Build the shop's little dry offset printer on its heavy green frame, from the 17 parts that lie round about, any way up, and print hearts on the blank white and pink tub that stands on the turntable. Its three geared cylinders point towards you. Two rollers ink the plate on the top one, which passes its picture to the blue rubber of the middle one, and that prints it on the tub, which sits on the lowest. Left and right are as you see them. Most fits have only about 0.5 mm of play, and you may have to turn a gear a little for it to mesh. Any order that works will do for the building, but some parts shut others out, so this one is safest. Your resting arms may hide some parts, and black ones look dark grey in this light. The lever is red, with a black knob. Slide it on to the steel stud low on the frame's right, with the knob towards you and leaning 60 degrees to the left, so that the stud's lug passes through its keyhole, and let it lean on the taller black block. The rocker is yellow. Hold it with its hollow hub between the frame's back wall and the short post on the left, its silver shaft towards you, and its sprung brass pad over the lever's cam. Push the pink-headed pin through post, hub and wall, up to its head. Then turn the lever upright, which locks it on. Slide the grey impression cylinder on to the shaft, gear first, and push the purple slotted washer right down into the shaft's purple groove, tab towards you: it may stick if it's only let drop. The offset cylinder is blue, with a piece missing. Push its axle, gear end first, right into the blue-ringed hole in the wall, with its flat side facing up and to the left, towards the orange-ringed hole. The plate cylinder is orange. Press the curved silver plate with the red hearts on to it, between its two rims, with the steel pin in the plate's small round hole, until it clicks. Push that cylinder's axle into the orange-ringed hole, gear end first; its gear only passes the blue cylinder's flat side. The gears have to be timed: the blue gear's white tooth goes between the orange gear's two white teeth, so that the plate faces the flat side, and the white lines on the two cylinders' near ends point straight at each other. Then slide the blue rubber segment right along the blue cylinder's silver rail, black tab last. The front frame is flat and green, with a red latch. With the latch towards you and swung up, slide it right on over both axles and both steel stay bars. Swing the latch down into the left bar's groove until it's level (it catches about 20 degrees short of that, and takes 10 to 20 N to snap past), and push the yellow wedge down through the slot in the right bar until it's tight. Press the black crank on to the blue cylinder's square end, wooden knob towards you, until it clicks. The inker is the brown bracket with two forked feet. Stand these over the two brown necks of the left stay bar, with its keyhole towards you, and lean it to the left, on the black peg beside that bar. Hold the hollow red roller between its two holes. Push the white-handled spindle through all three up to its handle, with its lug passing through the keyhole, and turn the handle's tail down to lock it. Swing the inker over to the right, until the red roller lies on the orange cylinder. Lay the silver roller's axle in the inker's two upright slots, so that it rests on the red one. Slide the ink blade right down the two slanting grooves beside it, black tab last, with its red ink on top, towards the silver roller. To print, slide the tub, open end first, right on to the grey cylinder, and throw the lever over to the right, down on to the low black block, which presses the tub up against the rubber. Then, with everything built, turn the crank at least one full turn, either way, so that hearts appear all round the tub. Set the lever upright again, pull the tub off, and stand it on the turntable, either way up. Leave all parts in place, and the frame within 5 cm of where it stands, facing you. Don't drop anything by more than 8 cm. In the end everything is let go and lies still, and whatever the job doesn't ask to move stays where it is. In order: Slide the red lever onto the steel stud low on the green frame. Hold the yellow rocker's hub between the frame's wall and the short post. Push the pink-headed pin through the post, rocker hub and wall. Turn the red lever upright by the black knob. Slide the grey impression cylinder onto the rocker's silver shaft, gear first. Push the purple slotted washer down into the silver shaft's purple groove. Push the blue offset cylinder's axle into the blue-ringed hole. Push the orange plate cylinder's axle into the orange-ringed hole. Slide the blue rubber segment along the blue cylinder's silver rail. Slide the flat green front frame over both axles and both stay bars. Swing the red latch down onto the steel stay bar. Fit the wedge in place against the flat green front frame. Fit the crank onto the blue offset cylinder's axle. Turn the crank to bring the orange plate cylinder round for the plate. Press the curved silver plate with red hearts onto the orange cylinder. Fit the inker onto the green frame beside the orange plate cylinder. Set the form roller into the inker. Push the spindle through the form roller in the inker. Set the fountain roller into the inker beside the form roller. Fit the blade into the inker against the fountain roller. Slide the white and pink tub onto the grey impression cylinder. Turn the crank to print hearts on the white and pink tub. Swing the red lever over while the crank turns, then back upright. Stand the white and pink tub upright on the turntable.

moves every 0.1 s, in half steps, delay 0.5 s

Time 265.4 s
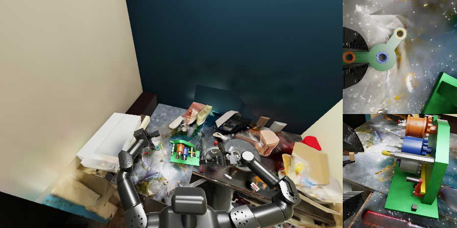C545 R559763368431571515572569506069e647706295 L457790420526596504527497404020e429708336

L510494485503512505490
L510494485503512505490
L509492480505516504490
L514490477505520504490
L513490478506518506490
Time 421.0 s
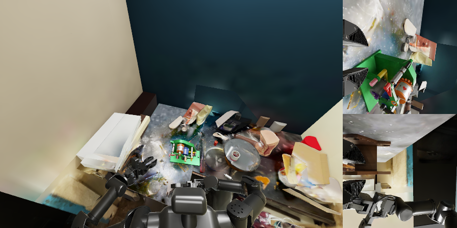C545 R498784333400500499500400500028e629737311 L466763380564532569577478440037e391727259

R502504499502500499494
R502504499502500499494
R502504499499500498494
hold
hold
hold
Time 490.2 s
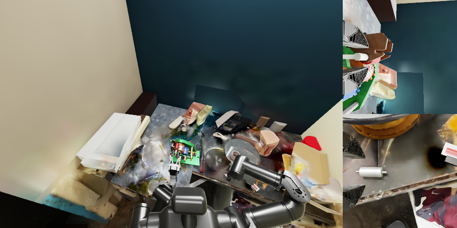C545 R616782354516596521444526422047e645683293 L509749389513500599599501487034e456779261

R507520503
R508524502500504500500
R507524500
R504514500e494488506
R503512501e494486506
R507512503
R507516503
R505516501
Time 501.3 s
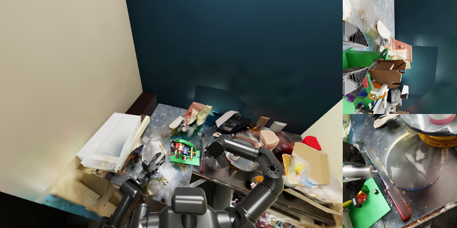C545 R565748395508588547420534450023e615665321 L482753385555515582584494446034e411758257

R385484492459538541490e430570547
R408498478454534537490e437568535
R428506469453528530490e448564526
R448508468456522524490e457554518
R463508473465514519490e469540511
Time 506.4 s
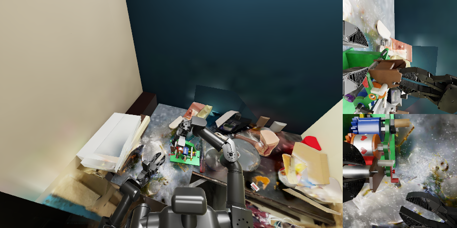C545 R508743401474597502405474517023e583690344 L482753385555515582584494446034e411758257

hold
hold
hold
hold
hold
hold
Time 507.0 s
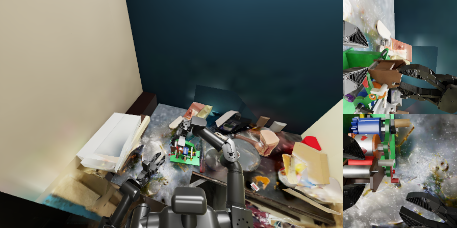C545 R508743401474597502405474517043e583689344 L482753385555515582584494446034e411758257

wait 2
R506480499
R512460497
R538440489501500502508
R560432480501500502508
R577426473503500501506
R580424466
R585424463
R585424463e569456456
R584424466e563454453
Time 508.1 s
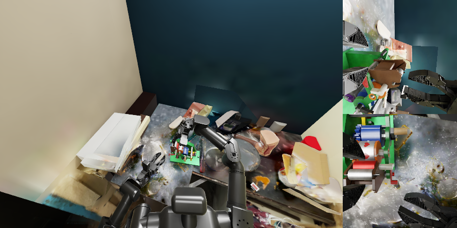C545 R515733398474597501405474517048e589685342 L482753385555515582584494446034e411758257

R590426467
R589428466
R586426465
R549454480e525474468
R513482495e507480484
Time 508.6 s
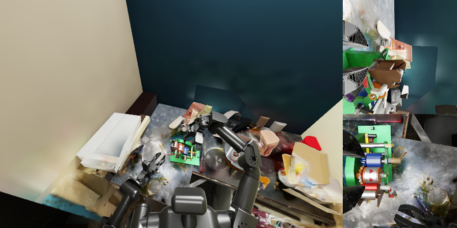C545 R536715388473596501405474516050e607677334 L482753385555515582584494446034e411758257

R504500500
hold
hold
hold
R511500503500502500500e505500497
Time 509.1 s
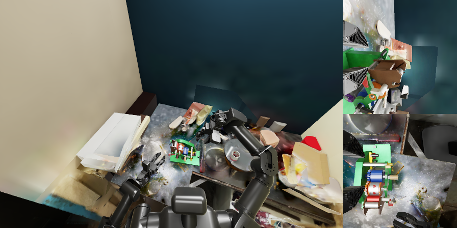C545 R551702382473596502405473516050e617672325 L482753385555515582584494446034e411758257

R542508512502510496500e521504488
R589518521506518494500e542512473
R632528522507526491500e560520457
R666538517506532490500e573526443
R694552505504538488500e579536429
R714568488503542489500e582548416
R721586464499542491500e581560405
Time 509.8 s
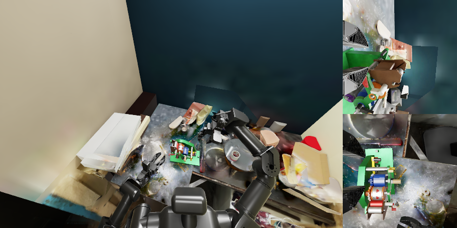C545 R560704385476597506405476522050e621673321 L482753385555515582584494446034e411758257

R717604438497542490500e573572396
R703620414493542492500e563582390
R678634396490538494500e548590390
R646644382487536498500e531596393
R614648376485532502500e516596397
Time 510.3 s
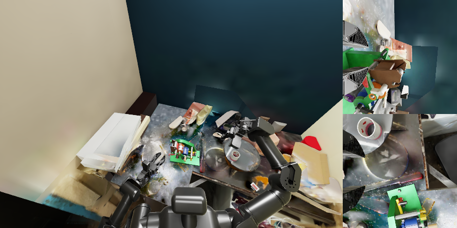C545 R610719384491598515416484551050e639684303 L482753385555515582584494446034e411758257

R580646377486526504500e503596407
R547638391487520505500e492592421
R522620405490516506500e485578432
R508598423490512506500e483564447
R497572444491508505500e483548464
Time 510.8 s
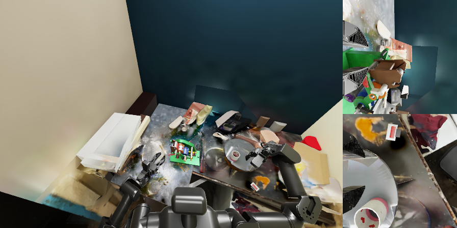C545 R655753358501600507438495578050e650705278 L482753385555515582584494446034e411758257

R495542468497504502500e489530478
R497516488e494512490
hold
hold
hold
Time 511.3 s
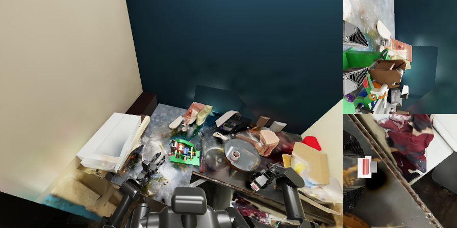C545 R661782335497600497449501586050e648722261 L482753385555515582584494446034e411758257

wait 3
R500512500
R499524498
R498528497
R498526497e508470498
R499514498e511460498
R504512491
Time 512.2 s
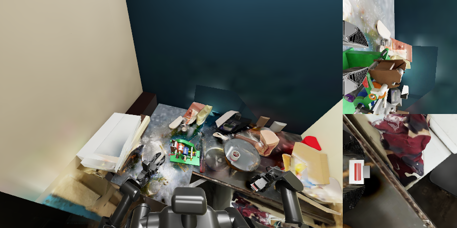C545 R661784334498600498449501586050e647725259 L482753385555515582584494446034e411758257

R500516496
R499518498
R499516498e505482504
R499514498e506480506
R502512496
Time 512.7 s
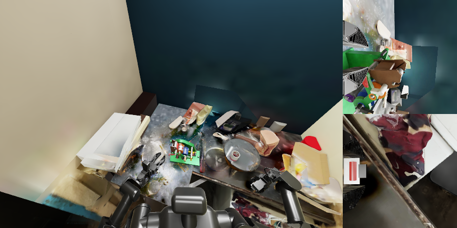C545 R661789334497600498450501586050e648722258 L482753385555515582584494446034e411758257

R502512496
R502512499
R501512497
R499510498
R499510498
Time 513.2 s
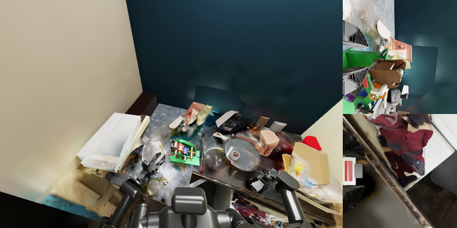C545 R660793333497600498449501586050e648719258 L482753385555515582584494446034e411758257

R500510500498500501500
R500510500e504490507
R502510499
R502510496
R502508499
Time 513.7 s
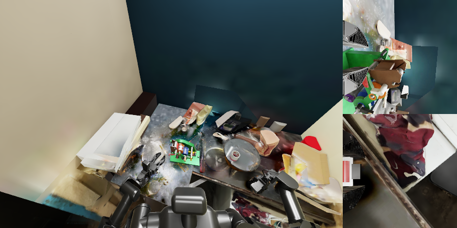C545 R660796333497600497449501586050e648719259 L482753385555515582584494446034e411758257

R499510498
R499508498
R502504499
hold
hold
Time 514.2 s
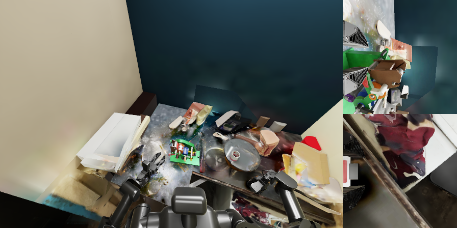C545 R660798333497600497449501586050e649718259 L482753385555515582584494446034e411758257

hold
hold
hold
hold
R499500498500500500460
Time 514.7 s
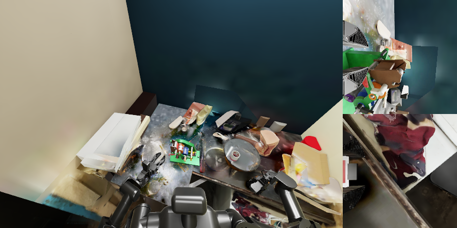C545 R660799333497600497449501586050e649718259 L482753385555515582584494446034e411758257

R499500498500500500460
R500500500500500500460
R500500500500500500472
R499500498500500500472
R499500498500500500472
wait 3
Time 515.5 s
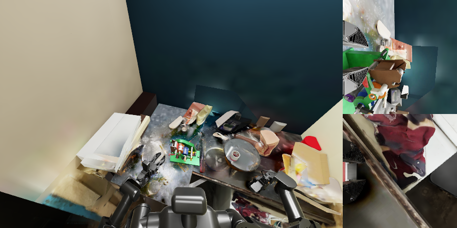C545 R660799333497600497449501586029e649718259 L482753385555515582584494446034e411758257

hold
R502480499
R502458499
R497432488
R493418472
R493406460
R491400454e490478448
R491398450e491464445
R495400440
R494400443
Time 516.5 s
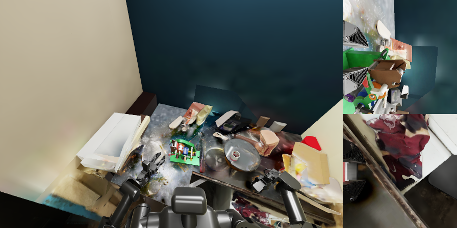C545 R660787329497600495449502586029e648717254 L482753385555515582584494446034e411758257

R496400442e483402447
R499440463
R503482486
hold
hold
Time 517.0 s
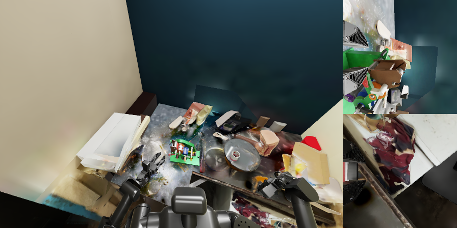C545 R656761315495600497449500586029e645711242 L482753385555515582584494446034e411758257

hold
R494500510502500503490e503500505
R481498530505500509490e508502516
R459494560509500518490e515504533
R437490589514500527490e521506550
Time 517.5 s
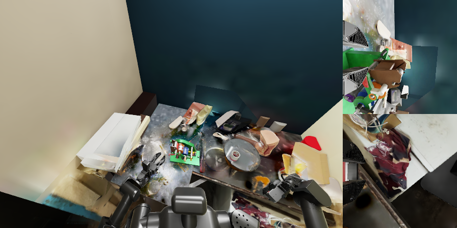C545 R656754311497600497449501586029e644701238 L482753385555515582584494446034e411758257

R416482613515502533490e525508565
R396470630515502540490e525508581
R376456644516502546490e524506595
R364444651513504548490e519502605
R351430652509504550490e511498617
R337420653506506552490e503494626
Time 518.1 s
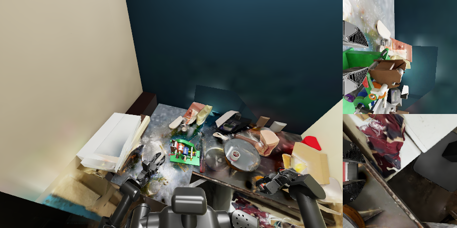C545 R643752328478597506452484586029e647702248 L482753385555515582584494446034e411758257

R332416647500508551490e490488632
R325416637493508546490e478482634
R319418627486508543490e464476635
R315426615482510536490e451468632
R316442601478510529490e438464626
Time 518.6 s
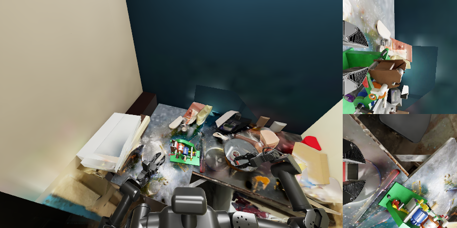C545 R606735368437576518472456585029e650702274 L482753385555515582584494446034e411758257

R316458582474510523490e427460616
R319476564470512513490e418458605
R324492545473512505490e411456593
R333506525473510498490e406456580
R350524510474508492490e405458566
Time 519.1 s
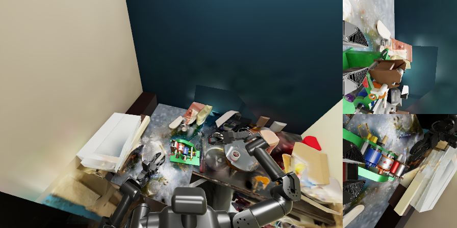C545 R559715400414548518498462592029e640696306 L482753385555515582584494446034e411758257

R363530498478508487490e406462554
R382538486481508483490e411466542
R401538478484506484490e419468532
R421538477488506484490e430474523
R442532481491504485490e442480516
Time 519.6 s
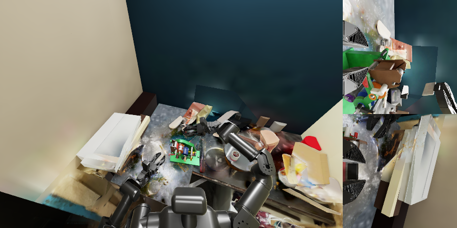C545 R515714410414549516511487599029e619686329 L482753385555515582584494446034e411758257

R459522482493502488490e457484510
R479512492496502493490e477490504
R492504498e491496501
hold
hold
